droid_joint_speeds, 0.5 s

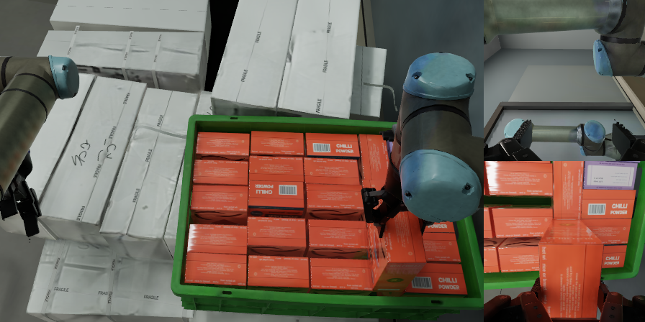R joints 88 -91 86 -74 -99 170, 427 -233 359, -21 -16 -97, 18 -98 12, 59. L joints 102 -64 82 -18 -114 91, 304 396 342, -81 -59 0, 0 0 -100, 88. Camera 113 -30 1061, 48 10 -87, 21 -98 0

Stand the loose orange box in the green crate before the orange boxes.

[-0.07, -0.02, 0.03, -0.02, 0.06, -0.09, 0.78, 0.00, 0.00, 0.00, 0.00, 0.00, 0.00, 0.00]
